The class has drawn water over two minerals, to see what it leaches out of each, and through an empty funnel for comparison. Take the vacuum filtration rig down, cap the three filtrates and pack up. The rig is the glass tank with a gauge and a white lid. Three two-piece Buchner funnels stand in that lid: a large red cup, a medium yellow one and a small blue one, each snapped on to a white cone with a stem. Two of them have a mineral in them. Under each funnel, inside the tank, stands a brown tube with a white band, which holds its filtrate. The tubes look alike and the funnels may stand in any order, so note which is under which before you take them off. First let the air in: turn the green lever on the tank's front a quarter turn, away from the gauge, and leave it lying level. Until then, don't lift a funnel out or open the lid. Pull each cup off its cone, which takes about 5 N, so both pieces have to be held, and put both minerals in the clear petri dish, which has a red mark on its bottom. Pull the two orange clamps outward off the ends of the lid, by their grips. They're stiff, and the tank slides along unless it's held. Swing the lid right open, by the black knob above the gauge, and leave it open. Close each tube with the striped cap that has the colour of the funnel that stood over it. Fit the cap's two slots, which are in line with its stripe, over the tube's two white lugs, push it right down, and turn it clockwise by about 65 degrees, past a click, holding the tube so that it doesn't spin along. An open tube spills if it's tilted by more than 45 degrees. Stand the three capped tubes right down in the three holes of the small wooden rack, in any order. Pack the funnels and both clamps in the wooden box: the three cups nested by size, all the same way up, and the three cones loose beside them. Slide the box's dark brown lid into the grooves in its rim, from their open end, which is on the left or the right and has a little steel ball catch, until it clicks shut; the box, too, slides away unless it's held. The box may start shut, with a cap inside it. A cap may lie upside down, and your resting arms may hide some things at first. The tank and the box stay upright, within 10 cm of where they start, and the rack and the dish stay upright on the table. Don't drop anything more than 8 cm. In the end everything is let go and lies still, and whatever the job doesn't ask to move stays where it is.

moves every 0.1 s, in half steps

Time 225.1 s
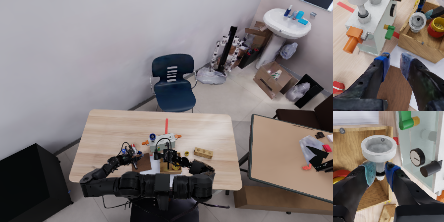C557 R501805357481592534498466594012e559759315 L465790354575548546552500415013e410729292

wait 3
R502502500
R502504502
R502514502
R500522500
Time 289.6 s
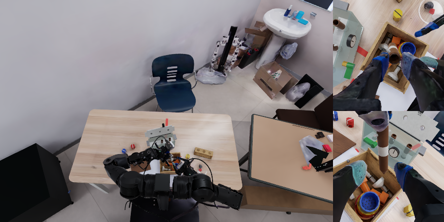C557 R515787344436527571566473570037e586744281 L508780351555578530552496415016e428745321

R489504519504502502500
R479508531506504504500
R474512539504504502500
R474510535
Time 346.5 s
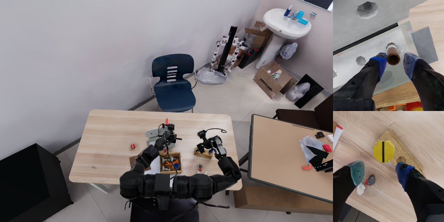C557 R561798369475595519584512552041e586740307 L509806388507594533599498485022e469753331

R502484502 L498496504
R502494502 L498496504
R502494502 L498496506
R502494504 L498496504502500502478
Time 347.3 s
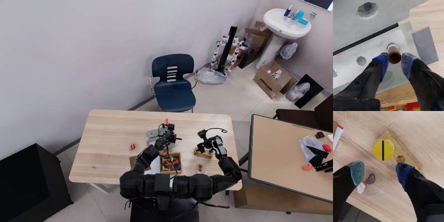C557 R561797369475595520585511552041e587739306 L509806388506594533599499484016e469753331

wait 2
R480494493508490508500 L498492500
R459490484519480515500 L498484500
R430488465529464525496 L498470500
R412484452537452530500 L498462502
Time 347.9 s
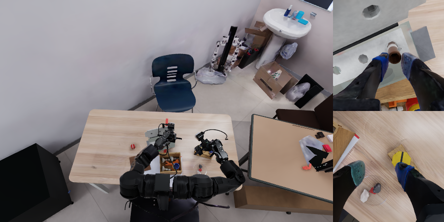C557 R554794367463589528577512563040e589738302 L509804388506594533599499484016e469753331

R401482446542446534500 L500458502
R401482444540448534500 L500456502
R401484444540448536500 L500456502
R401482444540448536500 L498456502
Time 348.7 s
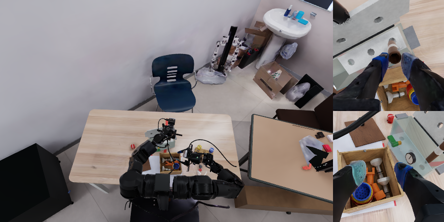C557 R517785349412541523518485597037e588741294 L509788388508594532597500475016e465748336

R492502496504494502500 L502462500502542500490e467472520
R500502500 L502462502502544500490e465468522
R502504496 L498460508504544500490
R502504496 L500460506504542498490
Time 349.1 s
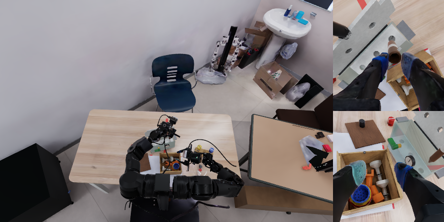C557 R517785350411540523517483597037e588740296 L509782388517595528585500447016e459743339

R500504496e506486510 L502462502502542498490
R500504496e507484512 L502462502502542500490e477460517
L500462502500542500490e477454519
L494464506504540502490
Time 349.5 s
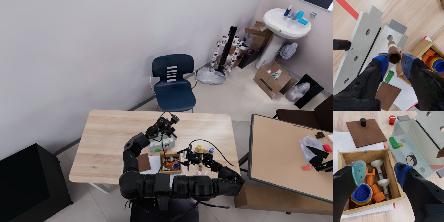C557 R517786349411541522516483597037e589739297 L509776387525595522567499426016e456737342

L498474504502528500490
L500482500502518498490
L503486474506524494490e462484498
Re505486512 L502488448508534490490e440488491
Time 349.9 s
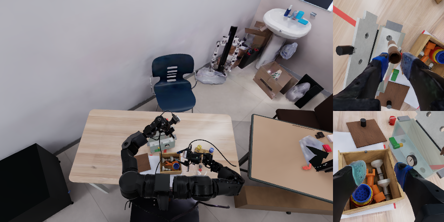C557 R517786349411540522517484597037e589739297 L509772385531593518551500414016e451734342

Re505486512 L497498424514548489490
L498510412515554485490
L500530400511556485490
L499540398509556486490
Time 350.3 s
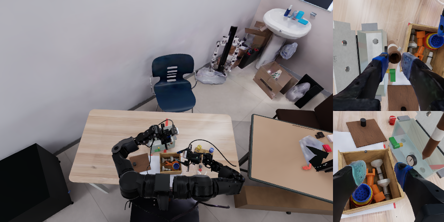C557 R517786349411540522516484597037e589737299 L509774370546588515517508402016e439737336

L499542398511556485490
L497544398511556485490
L498534414505544488490
Re502490508 L499524432502532492490
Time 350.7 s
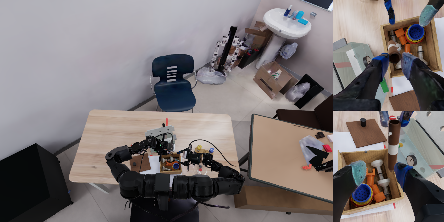C557 R517786349411540522517484597037e590737299 L508781354556583504484516403016e431741328

Re502490508 L500510464502516494490
L501504482498506498490
L502500492
L502500494
L502500494
L504500494
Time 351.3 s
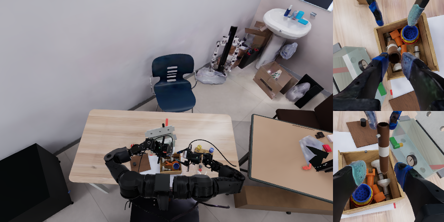C557 R517786349411540522516484597037e590736300 L508781351557582503480517403016e430741326

L504498496
L502500496
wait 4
R492504502
R482508507
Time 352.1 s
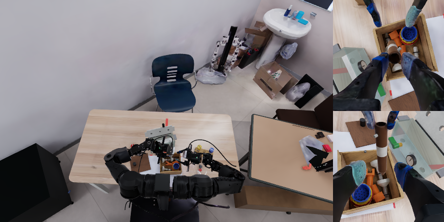C557 R517786349411540522517483597037e589737300 L508781351558582502480516403016e430741326

R466514512
R457520514
R460518512
R468516507
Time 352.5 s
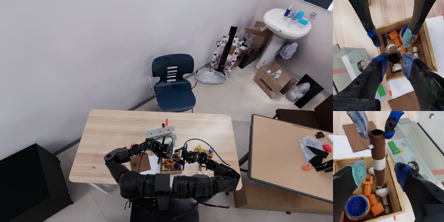C557 R510789352411540522517484597037e586742303 L508781351558582502480516403016e430741326

R482510505
R492504500
R498502500500498500463
R498502498500498500463
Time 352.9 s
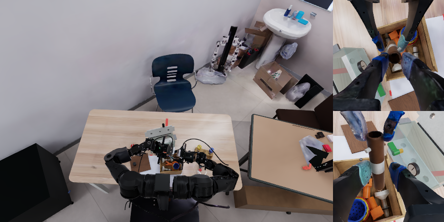C557 R509790352411540523517484597024e585743304 L508781351558582502480516403016e430741326

R498502498500498500477
R498500500500500500485
R498500500500500500485
R498500500500500500485
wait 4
L500498500500500498524
L500498500500500498524
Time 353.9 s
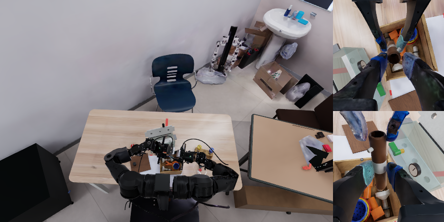C557 R508790352411540522516484597016e585743304 L508782351557582502479516404028e429741326

L496488500500498500519
L492478502
L472472509502492502500
L455470518504486502500
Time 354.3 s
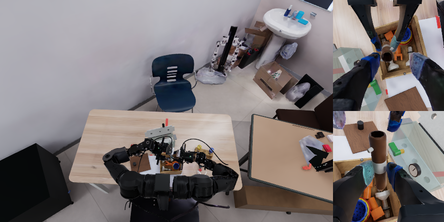C557 R508790352411540522517484597016e585743304 L506778349558582500480514403039e427739325

L424500535500470502500e448466462
L400532547496458502500e446470448
L384554553494450506500
L384564549490448506500
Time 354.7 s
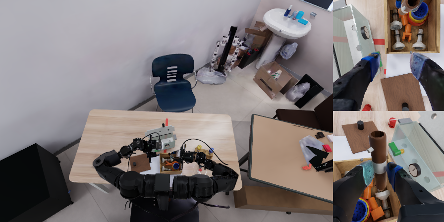C557 R508790352411540522517484597016e585743304 L489783357556582513506511401039e418735317

L388566549490446506509
L386568551490444506509
L390568551490444504505
L390568553490444504500
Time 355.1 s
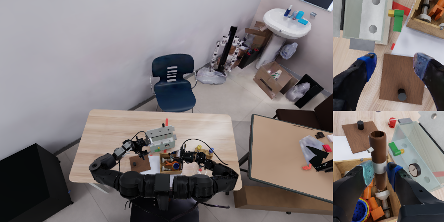C557 R508790352411540522517484597016e585743304 L469797365546585525541504409047e416734311

L390570553490442506500
L392570553490442506500
L398568551490444504500
L398566551490444502500
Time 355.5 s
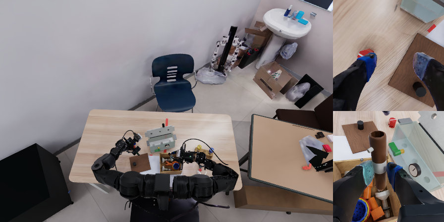C557 R508790352411540522517484597016e585743304 L449810375532589533572500431047e418738312

L416552542494456502500
L437538531496466504500
L469518517498482502500
L488504509500494500500
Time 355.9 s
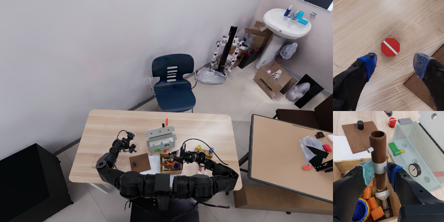C557 R508790352411540522517484597016e585743304 L439817379524590536584499446047e421741315

L494496506
L496496506
L496496506
L496498506
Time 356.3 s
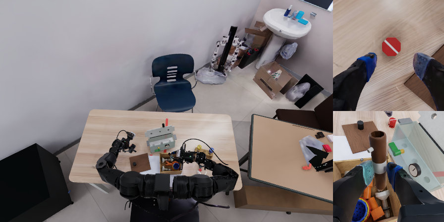C557 R508790352411540522517484597016e585743304 L439817379524590536584499446047e421741315

L498498504
L498498504
L500498504
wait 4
R500498502504508502490 L500510502
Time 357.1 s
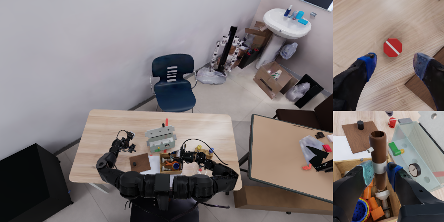C557 R508790352411540522517484597016e585743304 L439817380524590536584499446047e421741315

R502498502506516502490 L502520502
R502500496508528504490 L504538504
R502498496510536506490 L504552504
R500496492510538506490 L504548502
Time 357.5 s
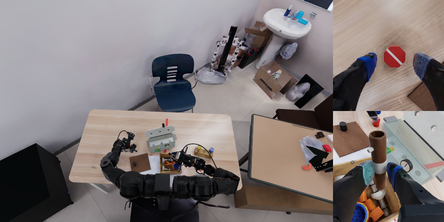C557 R509790353417536544538477590016e586744299 L440823382525589538584499447047e425745318

R500496494510538506490 L502536500
R500496494510538508490 L498518500
R500498494510540508490 L498506498
R496496492512540507490 L498500498500500502460
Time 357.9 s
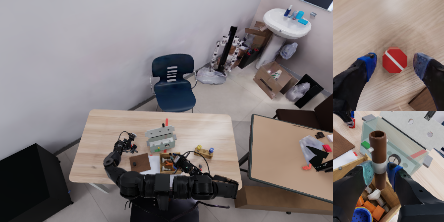C557 R510790353431529566560472575016e585746294 L440826382525590537585499447047e428747319

R496498492512538507490 L498502498498500502460
R498500492508530506490 L496498498498500502466
R498502492504524504490e472530461 L494492498500498502472
R500502496502512502490e480520467 L498462496500500502472
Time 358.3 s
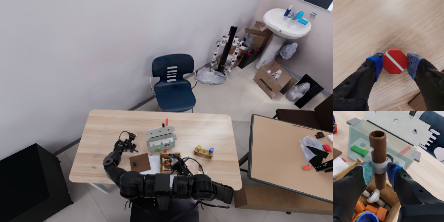C557 R509789352446521581575469558016e580752288 L441826382524590537584499446029e428747319

L500434494500500500472
R504500504 L531418479502506496490
L563414465506510494490
L590414452506514490490
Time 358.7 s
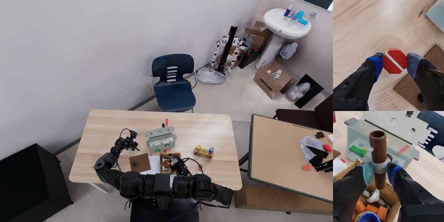C557 R510789352448521583577470556016e579753286 L448809379528588539583499444029e419739313

Re491506482 L591420442504516490490
Re491506478 L592416444504516490490
L590414446504516490490
L590414446506516490490e489490482
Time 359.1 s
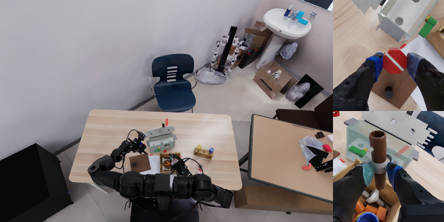C557 R510789352448521583577470556016e578754284 L464795370537585538577495437029e415734309

L590414448508514490490e495498488
L596420444506514490490
L599426439504516490490
Re491506484 L607434439505520488490
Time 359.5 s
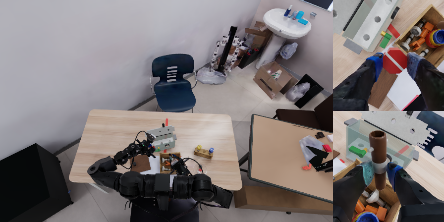C557 R510789352448521583577470556016e578754284 L484777359547580538570492429029e416736309

Re491506482 L613436441509520486490
L605460441507518488490
L598478446505518488490
L563502465502512494490
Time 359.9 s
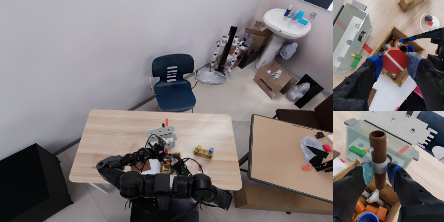C557 R510789352448521583577470556016e577755282 L503770351558573537562491422029e422742316

L531514485500506496490e522528503
L510520496e512520493
L506524494
L504516496
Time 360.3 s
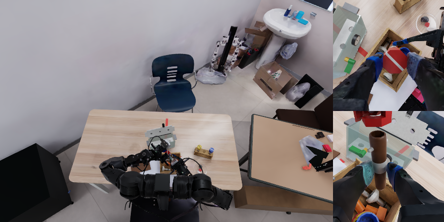C557 R510789352448521583577470556016e577755282 L506772350559572537561491421029e424745316

Re494504490 L504508496
Re496502492 L502504494
L500504494
L500504494
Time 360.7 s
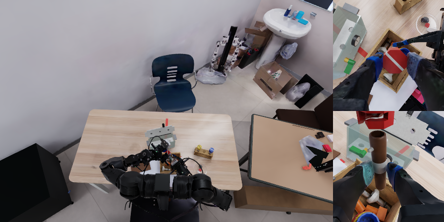C557 R510789352448521583577470556016e576755281 L506772350559572537561491421029e425746316

L500504496
L500504498
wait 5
L502500502502498500490
L504500502502496500490
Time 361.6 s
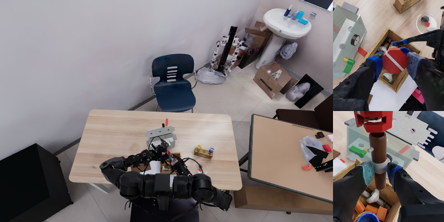C557 R510789352448521583577470556016e576755281 L506773350558572537561491421029e425746316

L506502500502494498490
L504502500
L502502500
L504508502
